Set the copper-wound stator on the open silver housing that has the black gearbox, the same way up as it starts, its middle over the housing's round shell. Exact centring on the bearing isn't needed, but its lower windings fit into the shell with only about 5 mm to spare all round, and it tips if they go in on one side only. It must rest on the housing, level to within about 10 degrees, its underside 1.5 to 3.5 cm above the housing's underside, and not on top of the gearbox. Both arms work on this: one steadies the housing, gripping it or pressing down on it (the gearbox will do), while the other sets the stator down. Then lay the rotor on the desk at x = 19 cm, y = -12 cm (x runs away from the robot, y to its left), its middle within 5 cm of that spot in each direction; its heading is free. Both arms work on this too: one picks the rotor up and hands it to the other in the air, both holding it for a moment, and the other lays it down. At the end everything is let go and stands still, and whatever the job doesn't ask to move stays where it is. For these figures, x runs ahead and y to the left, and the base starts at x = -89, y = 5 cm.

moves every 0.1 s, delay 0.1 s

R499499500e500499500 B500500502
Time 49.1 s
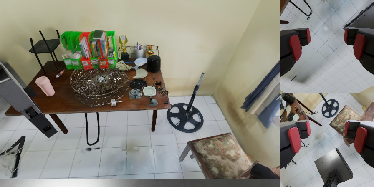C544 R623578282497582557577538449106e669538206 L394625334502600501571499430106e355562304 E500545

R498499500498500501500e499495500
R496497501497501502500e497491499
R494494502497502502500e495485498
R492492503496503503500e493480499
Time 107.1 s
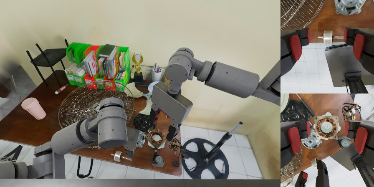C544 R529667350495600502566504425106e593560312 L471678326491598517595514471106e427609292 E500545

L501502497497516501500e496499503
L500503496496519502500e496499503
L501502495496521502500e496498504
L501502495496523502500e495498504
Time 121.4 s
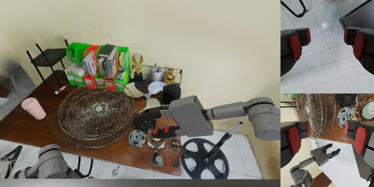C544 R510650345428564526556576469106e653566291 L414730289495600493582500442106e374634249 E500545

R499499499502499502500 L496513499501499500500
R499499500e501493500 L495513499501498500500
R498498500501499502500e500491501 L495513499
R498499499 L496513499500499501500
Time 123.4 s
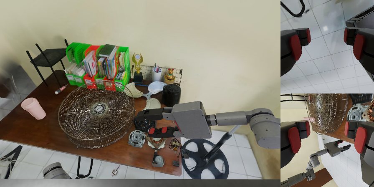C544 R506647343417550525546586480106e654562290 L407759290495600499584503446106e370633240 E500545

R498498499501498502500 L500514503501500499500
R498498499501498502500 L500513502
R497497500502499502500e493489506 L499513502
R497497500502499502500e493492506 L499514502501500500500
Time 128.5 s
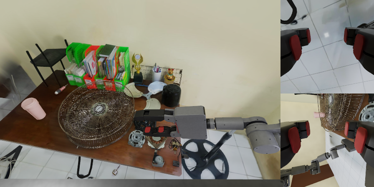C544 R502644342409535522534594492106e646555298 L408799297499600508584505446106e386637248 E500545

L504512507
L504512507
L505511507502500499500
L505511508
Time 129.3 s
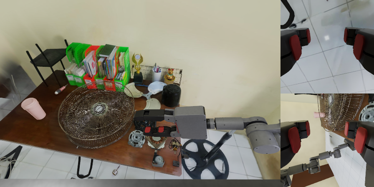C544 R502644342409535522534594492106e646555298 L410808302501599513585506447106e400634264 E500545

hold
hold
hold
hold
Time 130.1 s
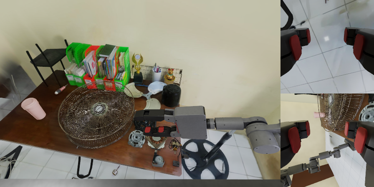C544 R502644342409535522534594492106e646555298 L412808302502599513584506446106e402633266 E500545

hold
hold
hold
hold
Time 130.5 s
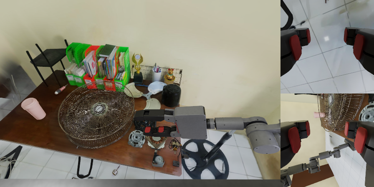C544 R502644342409535522534594492106e646555298 L412808302502599513584506446106e401633266 E500545

L500500501501501500500
hold
hold
hold
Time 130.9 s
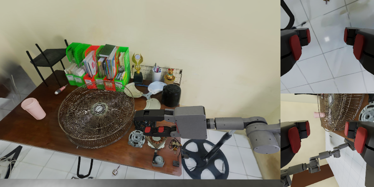C544 R502644342409535522534594492106e646555298 L411808303502599514584506446106e400633265 E500545

hold
hold
hold
hold
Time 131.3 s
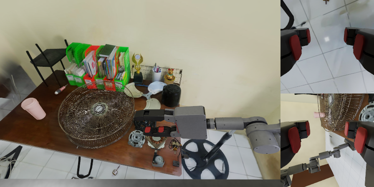C544 R502644342409535522534594492106e646555298 L412808303502599514584506446106e400633265 E500545

hold
hold
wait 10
Re507510495
Re514521488
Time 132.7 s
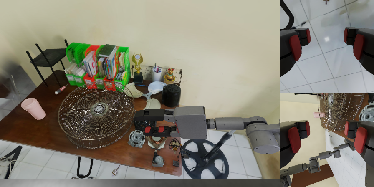C544 R502643343409535522534594492106e646556297 L412808303502599514584506446106e400634265 E500545

Re516526485
Re516530483
R503502504e516533481
R506503510e515536478
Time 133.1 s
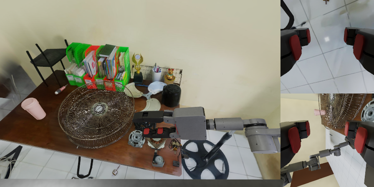C544 R500643339408534519533594494106e651564293 L412808303502599514584506446106e400634265 E500545

R508503515499504500500e513534479
R508503515499504500500
R509505516499505500500
R509503517498505500500e509522485
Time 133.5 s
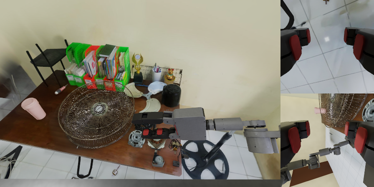C544 R500643338408534518533594495106e653569290 L412808303502599514584506446106e400634265 E500545

R509503517498505499500e509520485
R510504517499505499500
R511505519499505499500
R507503512499504499500
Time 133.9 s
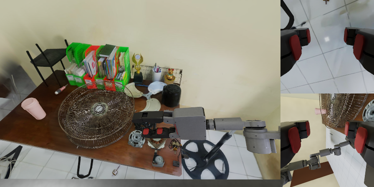C544 R500643340408533519533594494106e654572288 L412808303502599514584506446106e400634265 E500545

R504502506
R503502504
R502501502
hold
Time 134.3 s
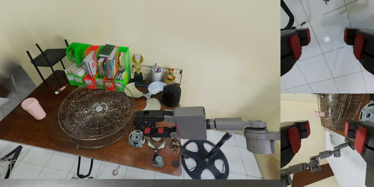C544 R502644342409534521533594492106e655574287 L412808303502599514584506446106e400634265 E500545

hold
hold
hold
hold
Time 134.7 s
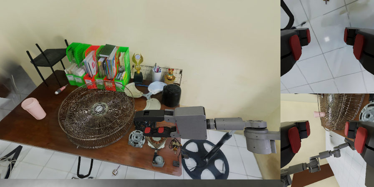C544 R502644342409534522534594492106e655574287 L412808303502599514584506446106e399634263 E500545

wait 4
L502495503506500496500
L504490507512500492500
L499490505512500493500
L500494500508501496500
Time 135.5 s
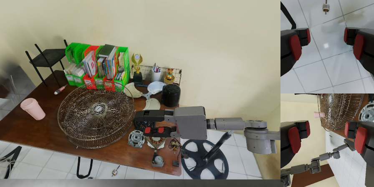C544 R502644342409534522534594492106e655574287 L413805306509596525585506447106e390637251 E500545

L502494498509502495500
L506495504513502492500
L502501504514501492500
L512504504513499491500e522506532
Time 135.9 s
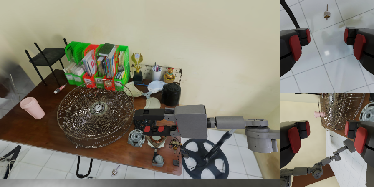C544 R501640343409534522533594492106e654572287 L409801307516593534582506444106e392637239 E500545

R500497500 L520504514515498492500e510517520
L517505517513498494500e502523505
L502512507507498497500
R500497500 L498515501504500497500
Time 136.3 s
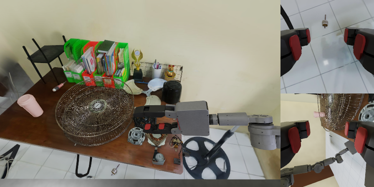C544 R501634342408534521534594493106e656567288 L414797307524584548584506447106e397636242 E500545

R500494500 L499515501504500497500
R500492500 L499516500504500498500
R500492499 L499516501504500498500
R500492499 L501511501503500498500
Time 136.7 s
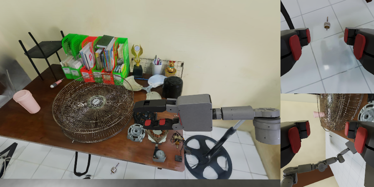C545 R502627341408534520534594493106e658561288 L414794306526580554585507448106e397637239 E500545

R500491500 L501510503500500500500
R500490499 L503511506498500501500
R500491499 L504512506497500501500
R500493500 L504512508497500502500
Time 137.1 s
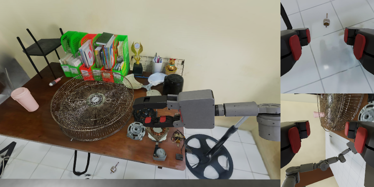C544 R503620342409534522534594493106e658556285 L414794307526582551584506447106e395635243 E500545

R500495499 L505512508
R500497500 L505512508498500501500
L504509505497500501500
R500497500 L503509505498499501500
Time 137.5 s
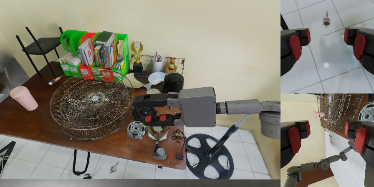C544 R501619348409535522534594492106e657555291 L414798318525584548584506446106e395637254 E500545

R500497500 L504511507498500502500
L505512507497500502500
L505511508497500501500
L505511509498500501500
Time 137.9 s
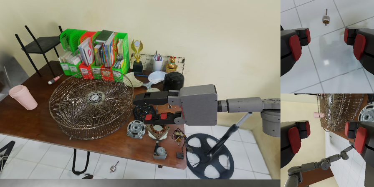C544 R502616341409535522534594493106e657551285 L416798312522586546584507447106e398635248 E500545

L504512508498500502500
R500498499 L504510504498500501500
R500497499 L503509506498499501500
R500497500 L504510507497499502500
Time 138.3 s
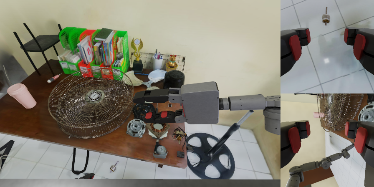C544 R500611344409535522534594492106e655547287 L416798318521588543584507446106e398634254 E500545

R500497500 L506511508497500502500
R500497500 L506511509
R500497500 L505512508498500501500
R500498500 L504512508497500501500
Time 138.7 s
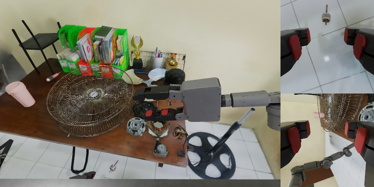C544 R502611342409535522534594492106e657547284 L420802319518590540584507447106e403636254 E500545

R500497500 L503509506
R500496500 L503508506499500501500
R500495500 L504510507498500502500
R500496500 L506512508
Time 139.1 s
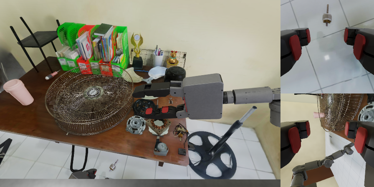C544 R502607347409535522534594493106e658544289 L422801328516591538585507447106e407636261 E500545

R500497500 L505512508498500501500
R500497500 L504511509
R501495500 L505511509499500501500e508516498
R500495499 L504509506e507514496
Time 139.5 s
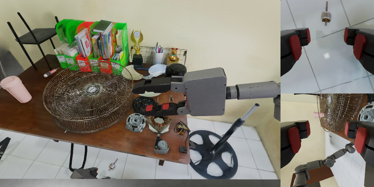C545 R500601342409535523534594492106e655539282 L421800327515592535584507446106e407634259 E500545

R500495500 L504510504498499500500
R500495500 L504510507
R500494500 L505511508498500501500
R500495499 L505511509
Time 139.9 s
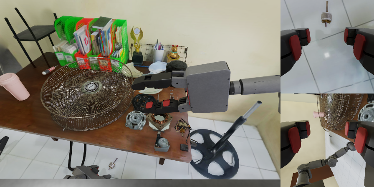C544 R499590342409535521534594492106e653528282 L422792329514593533584507446106e408628259 E500545

R500495500 L504512509499500501500
R500494500 L504512509498500501500e491510514
R500494500 L504509506
R501494500 L503509507499501502500
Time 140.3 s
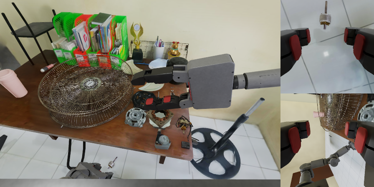C544 R502587342409535521534594493106e656527281 L428793334513594532585506447106e412630262 E500545

R501494500 L503511508
R500496500 L503511508499500501500e500510513
R500495500 L505511508498500501500e500509515
R500494500 L505511509e510512510
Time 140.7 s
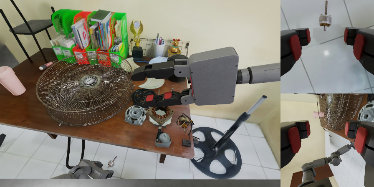C544 R506584341409535522534594492106e659525277 L433794336512595530584506447106e414631265 E500545

R500496500 L503511508499500501500e496506518
R500496499 L504509507499499501500
R500494500 L499505504
R500494500 L501505503e498503510
